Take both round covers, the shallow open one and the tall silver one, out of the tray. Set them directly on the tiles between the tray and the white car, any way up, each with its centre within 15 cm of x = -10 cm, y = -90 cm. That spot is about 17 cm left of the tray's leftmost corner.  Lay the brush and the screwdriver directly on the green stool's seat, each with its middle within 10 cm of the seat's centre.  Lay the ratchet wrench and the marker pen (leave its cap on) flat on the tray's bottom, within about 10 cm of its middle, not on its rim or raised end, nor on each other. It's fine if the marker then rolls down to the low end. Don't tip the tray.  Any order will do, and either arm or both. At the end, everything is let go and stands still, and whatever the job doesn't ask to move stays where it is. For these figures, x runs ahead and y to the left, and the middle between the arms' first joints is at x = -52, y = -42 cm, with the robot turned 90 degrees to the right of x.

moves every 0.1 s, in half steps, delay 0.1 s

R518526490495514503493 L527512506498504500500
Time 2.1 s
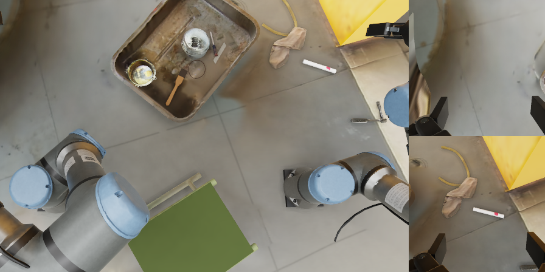C576 R630663362500587550600500498087 L382665356499588547600499503088

R535554481493528507493 L555526514496506501500
R564594465486550514481 L600548525492512501500
R577614459484560516488 L619558531490514503500
R586628452481568519476 L637566534488518502500
R584630452481568517487 L637566534488516502500
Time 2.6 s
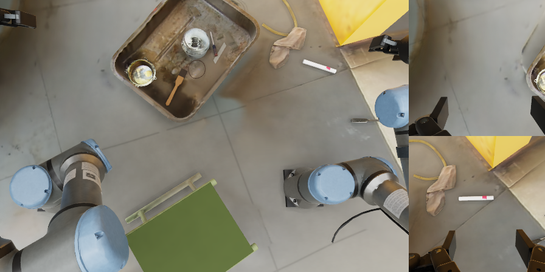C576 R641681356507591541594507467068 L400673361502591542600500495088

R584630454481568517476 L637568534488516502500
R584630454481568517487 L637566534490516503500
R584632454481566519476 L635568534490518503500
R582632453481566519486 L637568534490518501500
R582632453481566517488 L635568534488516502500
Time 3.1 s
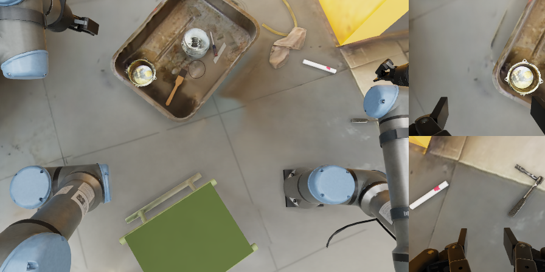C576 R660711345510597521562510422037 L432689368505594534598501482088

R580632453481566517500 L636566536490516503500
R579632455483564518500 L635566534490516503500
R577634457483564518500 L635568534490516503500
R562614464486550512500 L635568534488516502500
R546596472488538510500 L634570536488516502500
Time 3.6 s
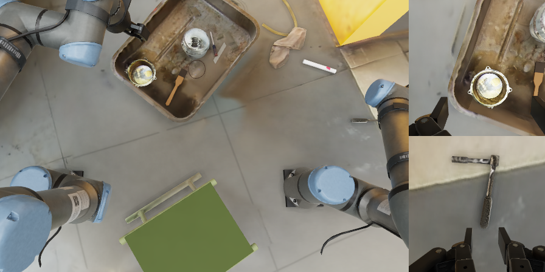C576 R678741335503600504515503401031 L462704376507597524595501469088

R522552487495518505500 L634572536488516500500
R509522493498508502500 L635572534490516503500
L633574531490516503500
L631576531490516503500
L603572527492514501500
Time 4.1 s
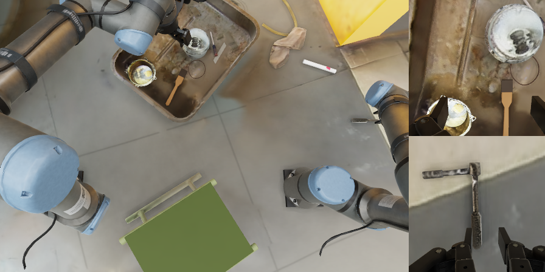C576 R683750332500600500503500400031 L493721384508599514590499457088

L580564520494510501500
L539536510496506499500
L518514505
hold
hold
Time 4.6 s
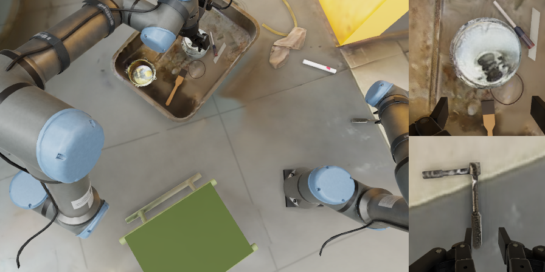C576 R682750332500600500503500400031 L506731387508599510587497452088

hold
R519518509 L511518520
R538534516 L523536538
R546548519 L521554535
R540546516 L512558518
R523550509 L506548503
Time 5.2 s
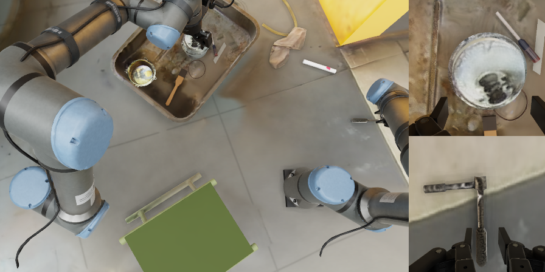C576 R688756334500600500503500400031 L509737392509599510587497452088

R512554504 L504538503
R502546500 L504522501
R502536500 L502518500
R502520500 L500508498
R500514498 L500506498
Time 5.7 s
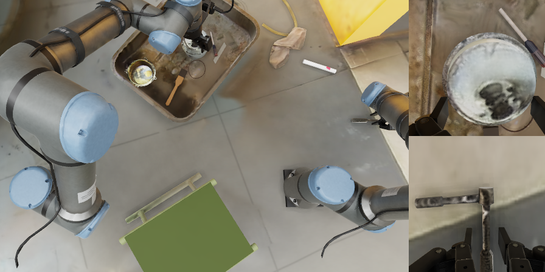C576 R690765335500600500503500400031 L509743393509599510587497452088

R500506498500500500469 L500504498500500502460
R502504498500500500469 L502502500500500500460
R502502500500500500470 L502502500500500500460
R502502500500500500485 L500502498500500500460
R502502500500500500491 L498500498500500500460
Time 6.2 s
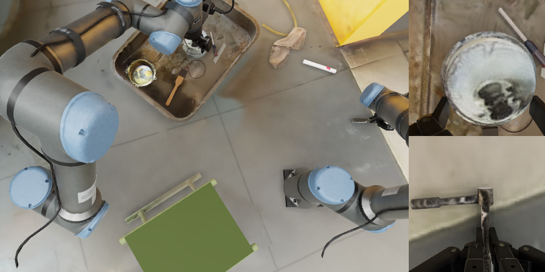C576 R690767335500600500503500400009 L509743393509599510587497452086

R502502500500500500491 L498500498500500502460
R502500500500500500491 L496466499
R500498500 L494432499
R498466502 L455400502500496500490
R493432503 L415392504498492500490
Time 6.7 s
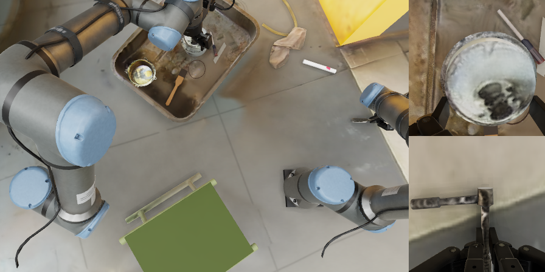C576 R690766335500600500503500400009 L508736392508599510588498452084

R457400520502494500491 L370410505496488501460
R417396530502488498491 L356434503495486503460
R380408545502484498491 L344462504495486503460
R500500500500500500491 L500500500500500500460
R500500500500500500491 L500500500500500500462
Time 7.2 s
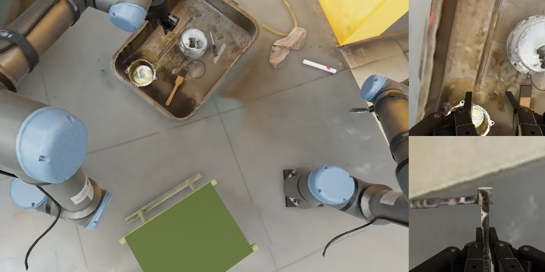C576 R676747340501600501510500400009 L481721393505600507592498460030

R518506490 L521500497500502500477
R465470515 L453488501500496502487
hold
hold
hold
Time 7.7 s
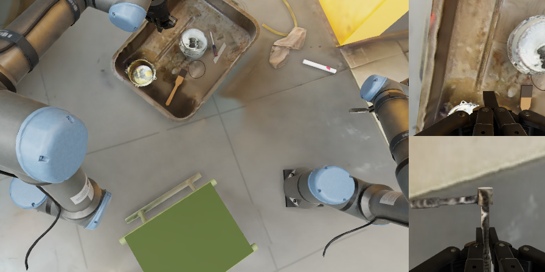C576 R677748339501600500509500400009 L482721393505600508591498459000

hold
L518504499498478498517
L535506497497458495517
L557508498497432492540
L563508497497424492528
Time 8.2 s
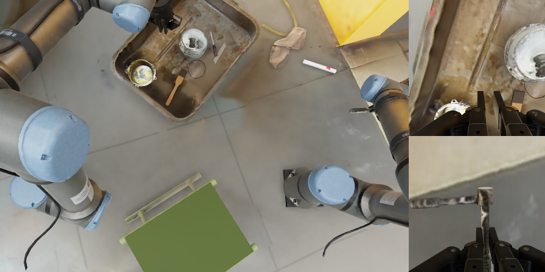C576 R677748339501600500509500400009 L486721393506600507597496476015

L569510498497416492540
L569510498495416491536
L569510500495416491540
L569512500495416491533
L569514498497416492522
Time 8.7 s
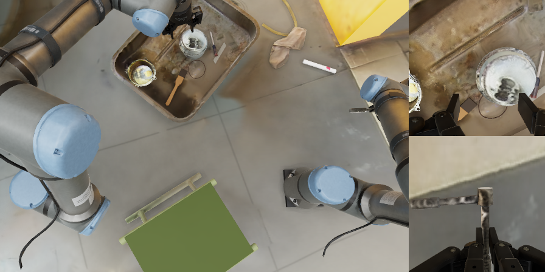C576 R677748339501600500509500400009 L501724392507599508591490540072

L569516498497416492509
L561518499497426492500
L553522500497436493500
L528516500499464496500
L512506500500486498500
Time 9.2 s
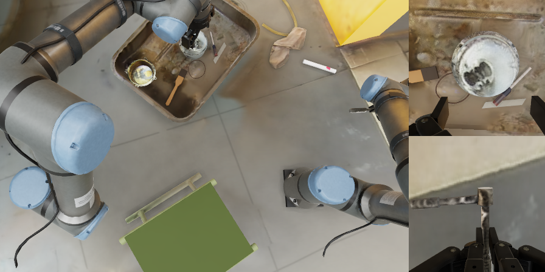C576 R677748339501600500509500400009 L515728392508599510553487584087

hold
hold
hold
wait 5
L495526507
L490552513
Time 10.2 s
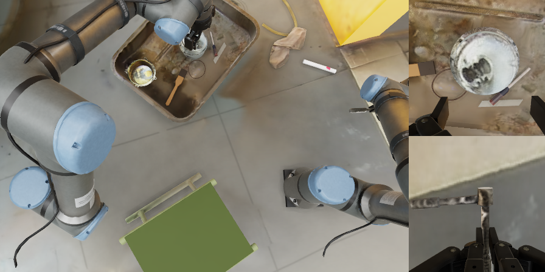C576 R677748339501600500509500400009 L515728392508599511550486585087

L492568513
L499564508
L503550505
L504540503
R475486508500496500491 L502524500
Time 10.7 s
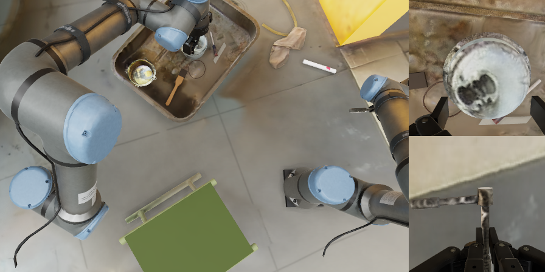C576 R677748339501600500509500400009 L514740394508599511550486585087

R449472517500494498491 L502518500
R404458535500488498491 L500510500
R381458541502484498491 L500508500
R360460548502482498491 L500506498498500500460
R360464546503482496491 L500504500498500500460
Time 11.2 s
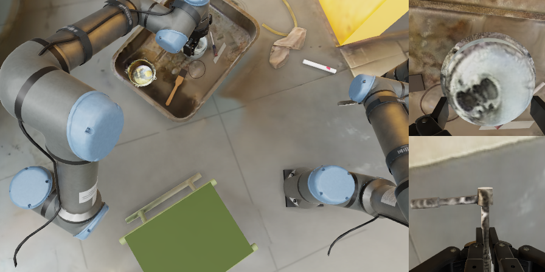C576 R660740346502600501517501401009 L515742394508599511550486585087

R358466548501482496491 L500504500500500502460
R357468550501480496491 L500504500500500502460
R355470550500482498491 L500504500500500502460
R355472550502482498491 L500502498498500500460
R357474550502482498491 L498468498
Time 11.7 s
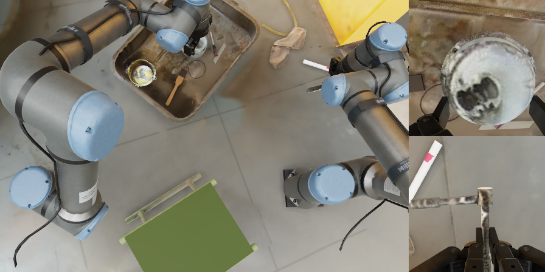C576 R627733357504600503531501405009 L515742394508599511551487585085

R357476550501480496491 L494434497
R358480548501480496491 L453398501500506502490
R356482548501482496491 L411390503500512502490
R355484550502482498491 L366410505499518504490
R355486552501482496491 L354434503497520504490
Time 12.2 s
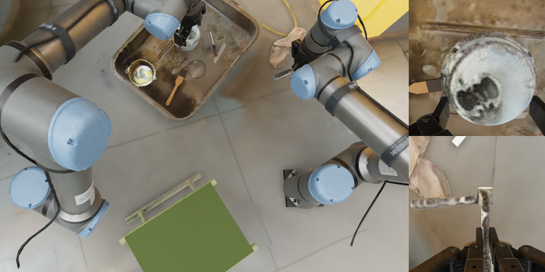C576 R595728369505600505545502411009 L504726394507599509555489583085

R355490550501480496491 L342462503497522506490
R356492548501482496491 L340470503497522506490
R356496548502482498491 L338486501497522506490
R355498550502482498491 L336492502497522506490
R355504550501480496491 L336508502495522505490
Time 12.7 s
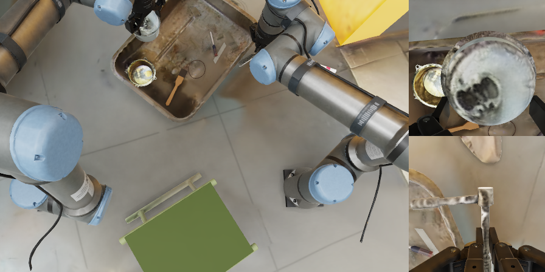C576 R562726381507600507558502418009 L468719395505600505568493573085

R355508550501480496491 L338516503497522506490
R356520548501480496491 L342534501497522506490
R358528548502482498491 L344546502497522504490
R366552545501482496491 L358574504497520504490
R375568542501484496491 L372592504497516504490
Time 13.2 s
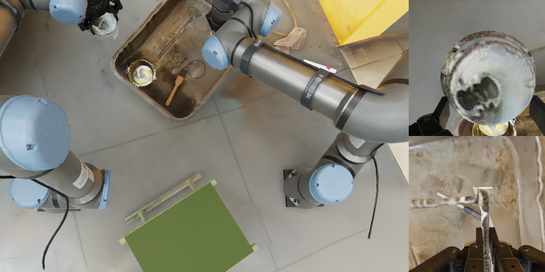C576 R529729392508599509569501428009 L432726395502600501580498560085

R413582528500488498491 L417600502497510504490
R445580516502494500491 L449594501498506502490
R483550506 L484556500
R492522501 L492522499
L500498500
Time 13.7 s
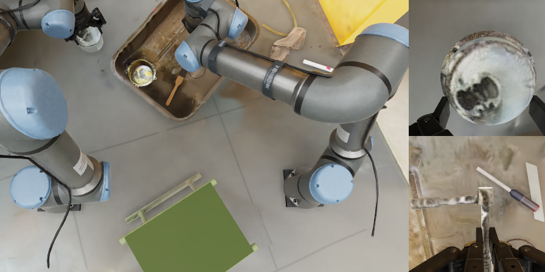C576 R514744398508599510574501433009 L417745395500600500584500554085

hold
R502520498 L500518502
R502538500 L500538500
R502546502 L500548500
R501540504 L500542500
R504530503 L500528502
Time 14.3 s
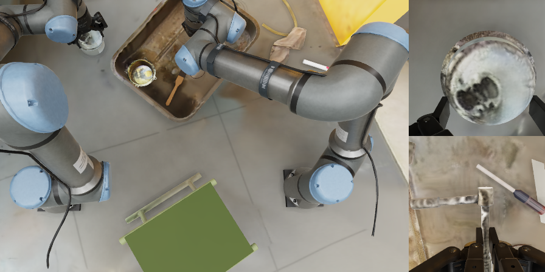C576 R514750398508599510574501433009 L417750395500600500584500554085

R504524503 L500522500
R504512501500500500520 L500510500500500502514
R504508503500500500520 L500508500
R502502500500500500520
R502500500500500500511 L500500500
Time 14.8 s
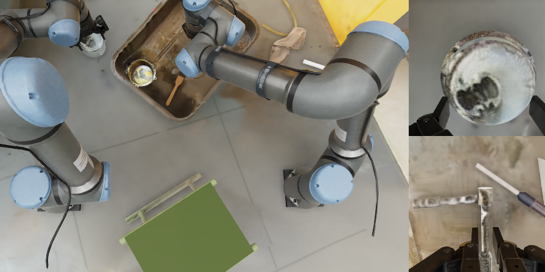C576 R514754398508599510574501433023 L417754395500600500584500554086

R498470498 L502468498
R497440493498498500500 L505438495
R511418492496470497500 L505390497
R530420490495442493500 L503364496
R546440490495422491500 L502370498
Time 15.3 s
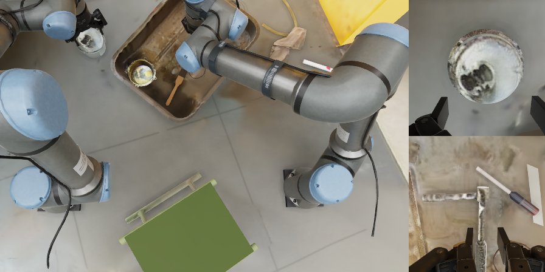C576 R515744397508599509580499441028 L418742395500600500584500554087

R550458489495420491500 L503396496
R550476489493420493500 L503448496
R550478489493418493500 L500476500
R544488490493430493500
R538494491495440493500
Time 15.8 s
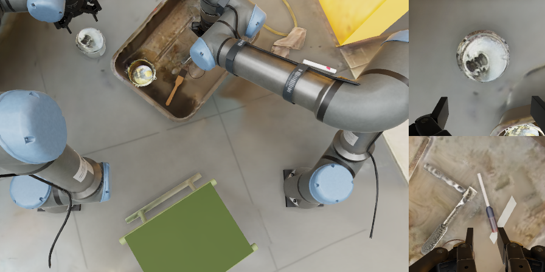C576 R526736395509599510600491500028 L418725394500600500584500554087

R521500497498466498500
R510500499500484500500
hold
hold
hold
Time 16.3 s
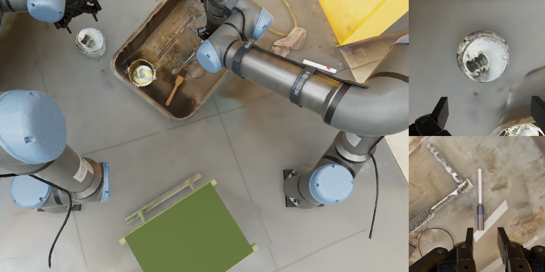C576 R530736394508599510597490521028 L418725394500600500584500554087

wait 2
R496534516
R493572533
R496588530
R502574514
R504550503
R504538503
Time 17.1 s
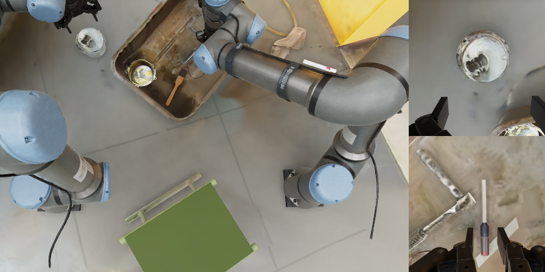C576 R529749398508599511597490521028 L418725394500600500584500554087

R504524503
R502518500
R502510500498500500471
R500508500498500500471
R500506500500500498472
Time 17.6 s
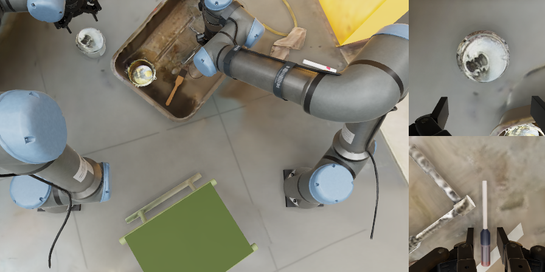C576 R530753399508599510597490521020 L418725394500600500584500554087

R500504500500500498487
R500504498500500498489
R500502498498500500489
R501472496500500500489
R501442494
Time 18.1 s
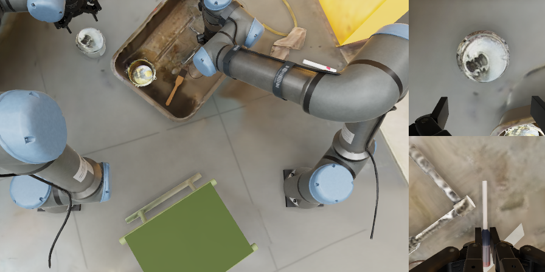C576 R530753399508599510597490521011 L418725394500600500584500554087

R496404461
R492392428500500502490
R490394389 L528504488500504502491
R491406379498500502490 L554508477499506506491
R491418367 L597516459499512510475
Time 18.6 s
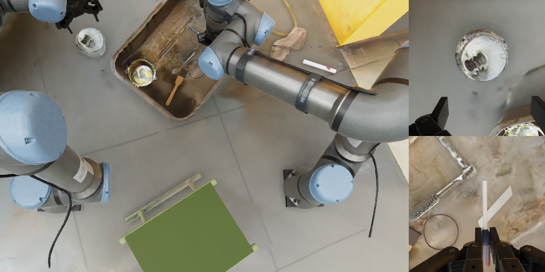C576 R529733385508599509597491521011 L421725393499600500585501553083

R491422367498500502490 L616518452500514514483
R492430363 L634522443498518516467
R490430363498500502490 L634524443498516516481
R490436361 L634530443498516516470
R490436359497500504490 L633530445498516516485
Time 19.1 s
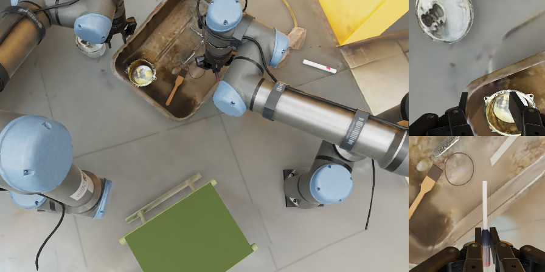C576 R527716354507599508597492521011 L448730382488599499590512543046

R492442357 L631532446498518516488
R492442357497500504490 L631536448498518516500
R490446357 L603540458498514512500
R490446357498500502490 L578542467499510510500
R490448357 L535528483499504504500
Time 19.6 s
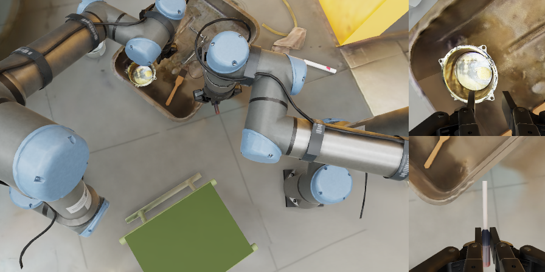C576 R524703321505600506598494521011 L476738371476597500592522531032

R490448357498500502490 L517512492
R491450355497500504490
R491452353
R491456353497500504490
R489458353
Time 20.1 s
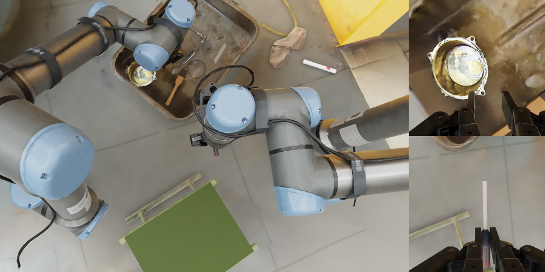C576 R522692288503600504598496521011 L479741369475597501592524530032

R491462353498500502490
R492464349498500502490
R492470349
R490474349498500502490
R490488349498500502490
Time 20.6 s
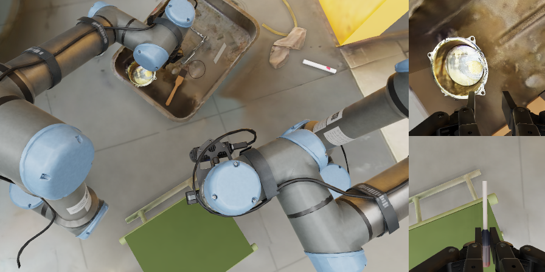C576 R520684254502600502598498521011 L479741369475597501592524530032

R490500349495500503490
R493524384
R494540418
R497536463
R498516484
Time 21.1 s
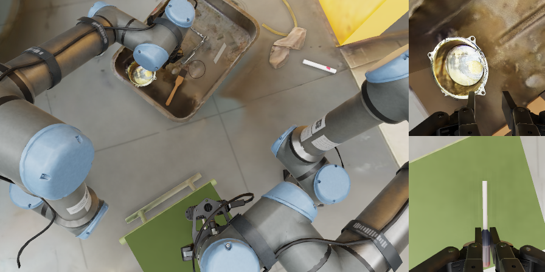C576 R518687228500600500598500521011 L479741369475597501592524530032

hold
hold
R500520500 L492518511
R502540500 L483534522
R500548498 L478550527
R500542498 L480550523
